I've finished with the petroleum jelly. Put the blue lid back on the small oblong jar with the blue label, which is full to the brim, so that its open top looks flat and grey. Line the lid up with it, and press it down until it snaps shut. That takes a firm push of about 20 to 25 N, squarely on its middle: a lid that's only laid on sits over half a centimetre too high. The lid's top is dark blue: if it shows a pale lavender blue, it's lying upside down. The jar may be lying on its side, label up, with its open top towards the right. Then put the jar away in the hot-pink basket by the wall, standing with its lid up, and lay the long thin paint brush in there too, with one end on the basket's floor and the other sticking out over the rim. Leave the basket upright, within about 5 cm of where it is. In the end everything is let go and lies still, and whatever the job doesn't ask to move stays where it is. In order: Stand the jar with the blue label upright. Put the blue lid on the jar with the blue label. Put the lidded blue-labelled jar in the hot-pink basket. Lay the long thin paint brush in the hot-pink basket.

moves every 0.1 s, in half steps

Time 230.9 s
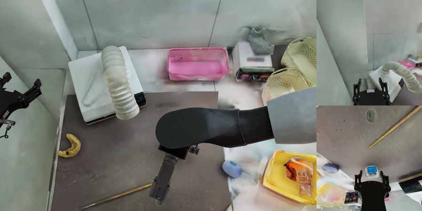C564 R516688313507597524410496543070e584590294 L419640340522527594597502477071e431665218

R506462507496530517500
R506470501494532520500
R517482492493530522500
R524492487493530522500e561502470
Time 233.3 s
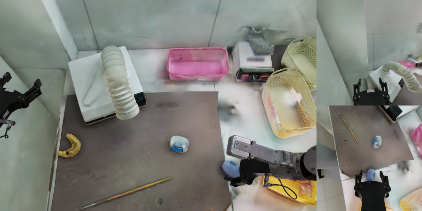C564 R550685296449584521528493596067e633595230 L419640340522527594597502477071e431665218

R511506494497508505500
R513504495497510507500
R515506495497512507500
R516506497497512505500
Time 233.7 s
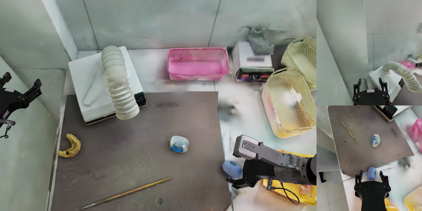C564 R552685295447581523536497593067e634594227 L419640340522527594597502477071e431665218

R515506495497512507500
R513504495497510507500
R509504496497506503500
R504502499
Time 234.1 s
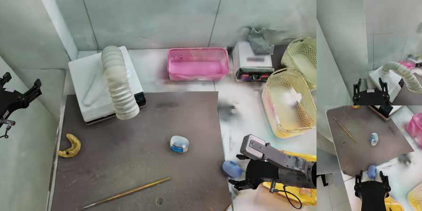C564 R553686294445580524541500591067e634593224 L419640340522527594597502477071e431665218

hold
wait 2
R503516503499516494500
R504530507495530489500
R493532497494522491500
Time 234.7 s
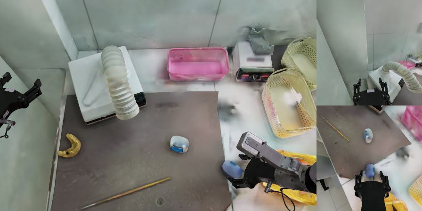C564 R555690296453583530553499585067e634594226 L419640340522527594597502477071e431665218

R491530498495512495500
R493524497498506498500
R498520498
R498510498500498500460
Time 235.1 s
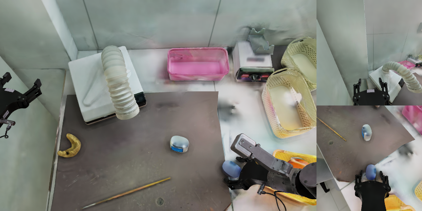C564 R554694295455584531557500582061e633595230 L419640340522527594597502477071e431665218

R498504498500498500460
R500498500500500498460
R500498500500500498464
R500498500500500500464
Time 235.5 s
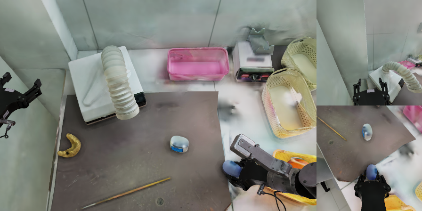C564 R554694295456584531556500583037e633596230 L419640340522527594597502477071e431665218

R500498502500500500464
R498490509506488490490
R498482517512476481490
R492474520514472479490
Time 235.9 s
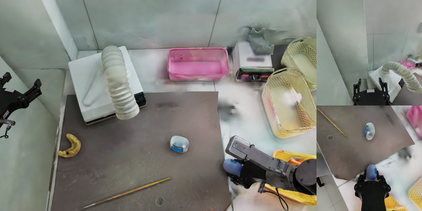C564 R554693297461587530547491588037e633596232 L419640340522527594597502477071e431665218

R490472521513472477490
R489472523514472479490
R489474523514472479490
R491476523514472479490
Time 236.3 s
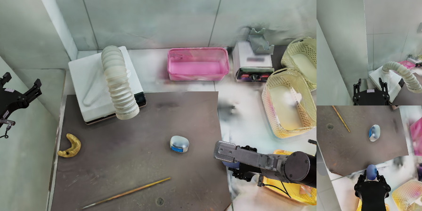C564 R554688301470590531525476594037e632597237 L419640340522527594597502477071e431665218

R490478521512472479490
R491482523512472479490
R489484525514472479490
R491490524513472477490
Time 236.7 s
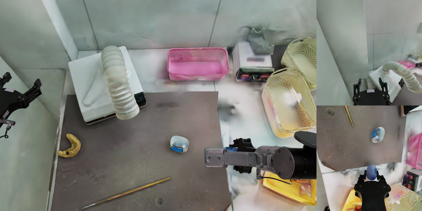C564 R553685305479592534501466594037e631598245 L419640340522527594597502477071e431665218

R491496523513472477490
R491498524511472477490
R491498524511472477490e486508538
R491498526514472479490e485508536
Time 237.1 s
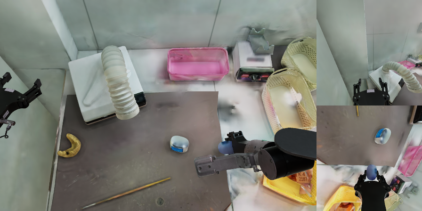C564 R551685311487591539475459588037e628598253 L419640340522527594597502477071e431665218

R491502523512474479490
R493500522511472477490
R493498526511472477490
R493498526511472477490
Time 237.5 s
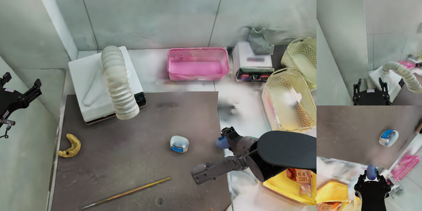C564 R550685315494589545451458577037e624597261 L419640340522527594597502477071e431665218

R493498526511472477490
R493498526511472477490
R493498526513472477490
R493498524513472477490
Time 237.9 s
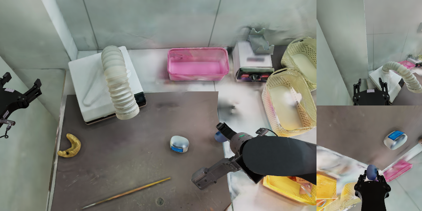C564 R549685321499585552430462561037e619594268 L419640340522527594597502477071e431665218

R493500524511472477490
R493500526511472477490
R493498526513474477490
R493498526513474477490e480500521
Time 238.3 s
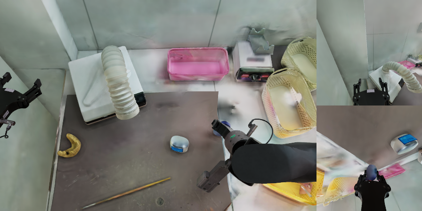C564 R548685326502580560414471542037e614592274 L419640340522527594597502477071e431665218

R493500524511472477490e485502516
R495502522509472477490
R495500524511472477490
R498498517507486486490
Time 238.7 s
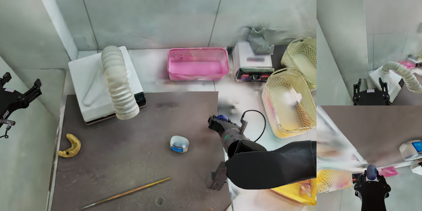C564 R547685330502575566404483523037e611591278 L419640340522527594597502477071e431665218

R497500513505488487490e497510505
R495498515509482486490e498514502
R497502513508484488490
R499502506502492491490
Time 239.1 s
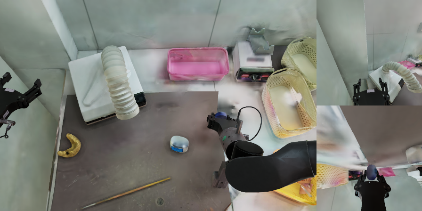C564 R546685333502571570401491512037e610592279 L419640340522527594597502477071e431665218

R496498509504490491490
R495498513506486489490e503512497
R497500515508486488490e505516495
R498502511506490490490
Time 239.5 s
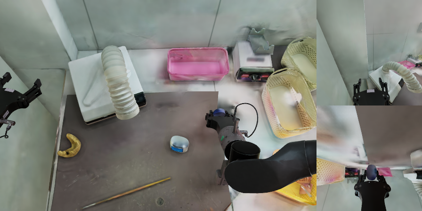C564 R545685336501568573400498503037e610594279 L419640340522527594597502477071e431665218

R501502504501494496490
hold
R500496502
hold
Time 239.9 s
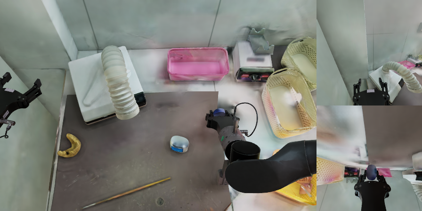C564 R545685336500568573400499501037e610594279 L419640340522527594597502477071e431665218

hold
R499508494502500500505
R499516488
R499518476
R499510469e512524489
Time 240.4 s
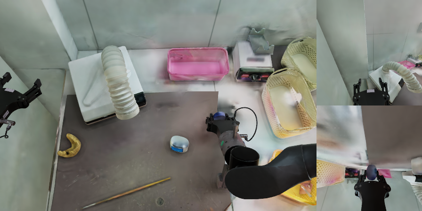C564 R546687333501567574400500501037e609596279 L419640340522527594597502477071e431665218

R496508464e515526484
R498510462
R496510464494500501500
R498512464490500500500
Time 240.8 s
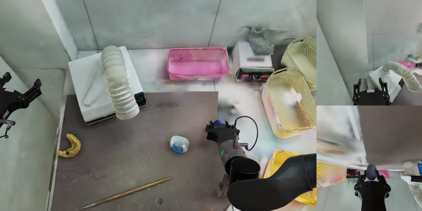C564 R545688328501568574400500501038e611599277 L419640340522527594597502477071e431665218

R499516459487500499500
R498520455485498499500e513514485
R500524455482498500500e515514482
R500528453480500500500
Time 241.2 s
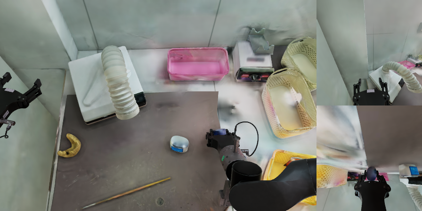C564 R545690322500573568400499501038e613600275 L419640340522527594597502477071e431665218

R499526459480500500500
R502526465479500498500
R503518477485500499500
R504510489490516502500
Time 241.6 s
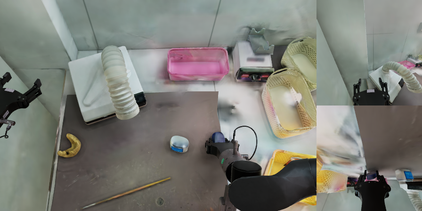C564 R545693317501580559400499503037e613600275 L419640340522527594597502477071e431665218

R503506493488532503500
R501504496486536503500
R501504496486536503500
R503506495488536503500e466492530
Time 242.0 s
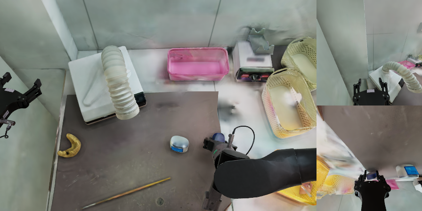C564 R544693316511585552403497525037e609602279 L419640340522527594597502477071e431665218

R503506495488536503500e464484531
R505504497488536501500
R507504496486538503500
R507506496486538503500
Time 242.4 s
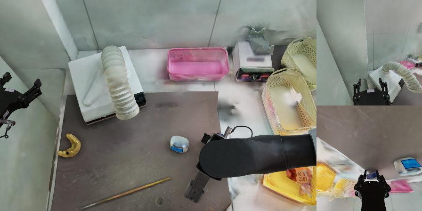C564 R544693316521590539415497553037e603601284 L419640340522527594597502477071e431665218

R507506494486538503500e472482521
R507508494492522500520e479478517
R512504497497504497520
R502500500500500498514
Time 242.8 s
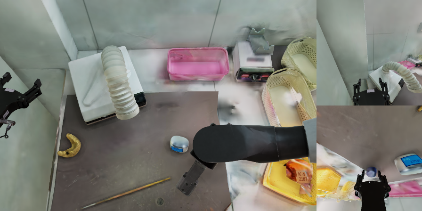C564 R545694315525592531423500563054e600599286 L419640340522527594597502477071e431665218

hold
hold
hold
hold
R500500502488502511500
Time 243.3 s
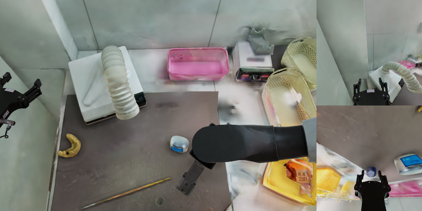C564 R545694315524593529423500563056e601599286 L419640340522527594597502477071e431665218

R500500502476504522500
R504496509475506526500
R504496507475506526500e530476477
R504496507475504524500e521472485
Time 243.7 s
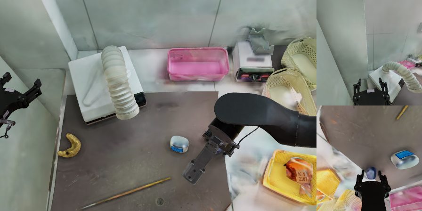C564 R544694314507599508424499565056e608598280 L419640340522527594597502477071e431665218

R509492514476504522500
R507496513475506524505
R504498509475506524505
R504498507475504524505e502496498
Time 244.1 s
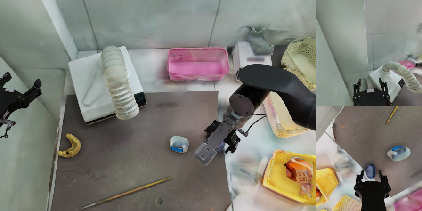C564 R545693315489599489426499567060e611598278 L419640340522527594597502477071e431665218

R504498507475504524500e497494503
R506498511476504522500
R506498509474504522500
R505502505485504514500
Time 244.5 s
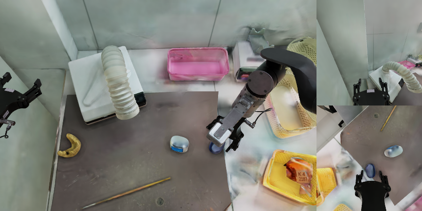C564 R545692316473592472428500569062e610598279 L419640340522527594597502477071e431665218

R503504505
Re497494503
hold
hold
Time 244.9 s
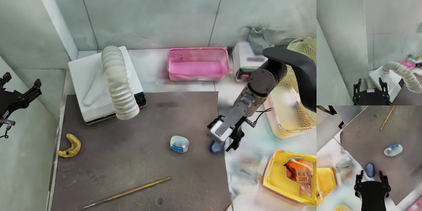C564 R545692316472592471428500570062e609598279 L419640340522527594597502477071e431665218

hold
hold
R497504495500482500500
R495510489502466498500
R495514489502462498500
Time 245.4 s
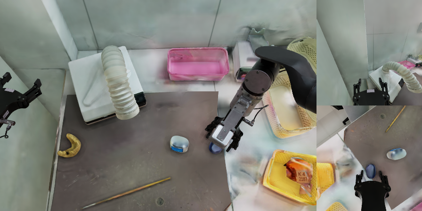C564 R545693315477592468418499557062e606598282 L419640340522527594597502477071e431665218

R497514486502462498500e465486526
R498508492500478498460e477484517
R502500500500494498460
R504502499500500500460
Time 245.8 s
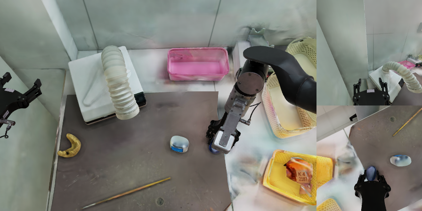C564 R544695314482592466411500546039e603596285 L419640340522527594597502477071e431665218

R502502500500500500462
R502502500500500498463
R502502498500500498463
R493472497502516500490
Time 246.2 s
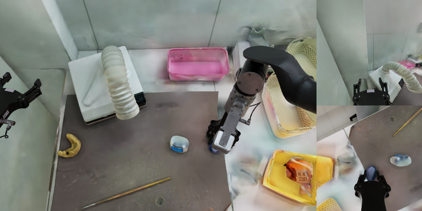C564 R544695314482592466411500546039e603596285 L419640340522527594597502477071e431665218

R487442497502530502490
R484440500505534503490
R484452500504536501490e527460476
R483466498505536503490e522464477
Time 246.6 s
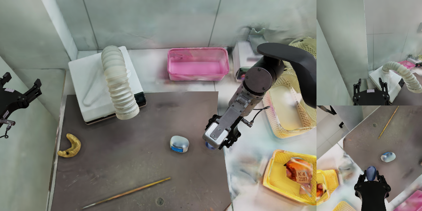C564 R541684314473592473426498567039e609590280 L419640340522527594597502477071e431665218

R487476499506534501490
R487484495504534501490
R482488494502534502490
R483490496502534502490
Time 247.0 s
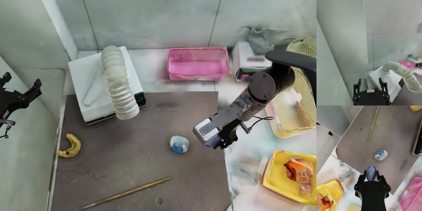C564 R537681314467593485449495586039e614587274 L419640340522527594597502477071e431665218

R483492496504534501490
R483494496505536503490
R482496494503536503490
R482498494502534502490
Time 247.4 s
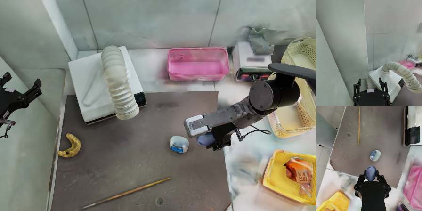C564 R534680314463593498474491596039e617588270 L419640340522527594597502477071e431665218

R482498492502534502490
R482498492502534502490
R484500491502534502490
R484500491502530502490e510530490
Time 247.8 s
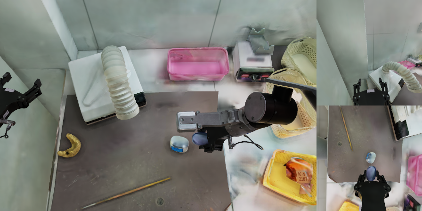C564 R531679314463592510500489599039e619591268 L419640340522527594597502477071e431665218

R484500491502528502490e508532490
R486502491501522504490
R488502492500520502490
R489500494502526502490
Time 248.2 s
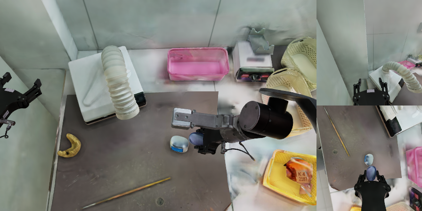C564 R528679313465592519519487597039e620596267 L419640340522527594597502477071e431665218

R486500493502520502490
R492502492500508500490
R497502495
hold
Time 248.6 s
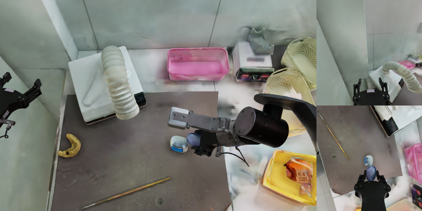C564 R527679313466591522525486596039e619598268 L419640340522527594597502477071e431665218

hold
hold
R474500502500494500490
R448502507498488500490
R461502509498490500490
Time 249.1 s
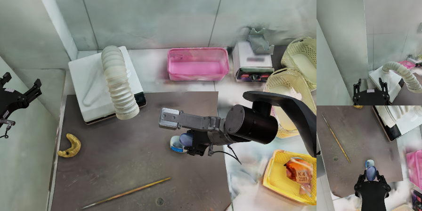C564 R521680313465592519520487597039e616599272 L419640340522527594597502477071e431665218

R469502509500492498490
R465504510502492498490
R473504506
R491508504e488488513
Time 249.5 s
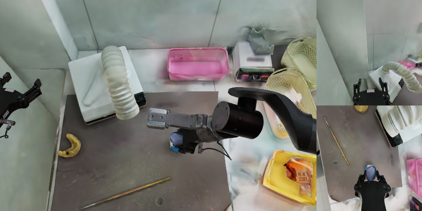C564 R515681314465592518516487598039e611599277 L419640340522527594597502477071e431665218

R498512502e495488507
R503514503
R500516502
R503516497
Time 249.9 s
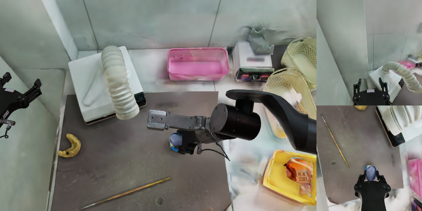C564 R515683314465592518516486598039e610599278 L419640340522527594597502477071e431665218

R505514493
R503510493
R504512489
R505516485e500494500
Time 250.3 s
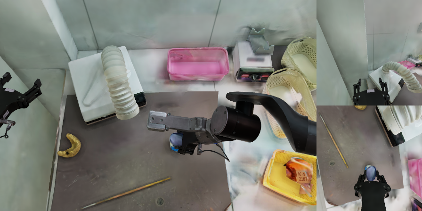C564 R515684315464591520516485598039e611599278 L419640340522527594597502477071e431665218

R506516482e500492500
R506520482
R506526482494498499490
R506524482494498499490
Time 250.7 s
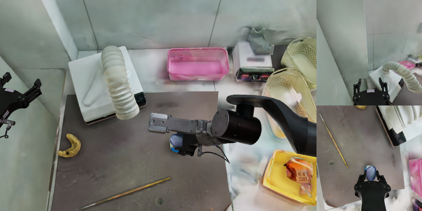C564 R516685314464591520516485598039e611598278 L419640340522527594597502477071e431665218

R500500500500500500490
R500500500
R500492500
R500492498
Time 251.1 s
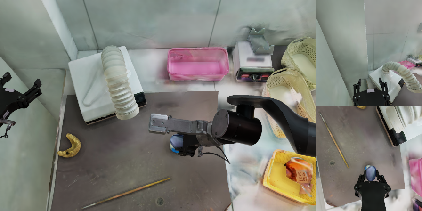C564 R516685314464591520516485598039e611598278 L419640340522527594597502477071e431665218

R500494502
hold
hold
R500490500
R500480500
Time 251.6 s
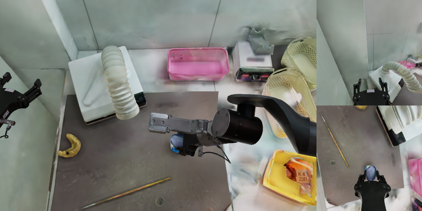C564 R516683314464591520516485598039e611597277 L419640340522527594597502477071e431665218

R499466506
R502456510
R500470510
R499490506
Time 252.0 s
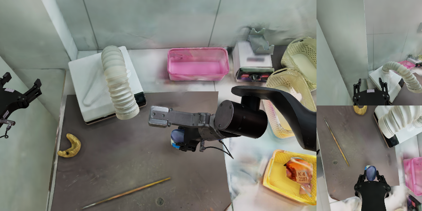C564 R516677315464591520516485597039e612595277 L419640340522527594597502477071e431665218

hold
hold
R504488528498514498490
R506476556498530498490
R502480545502520502490
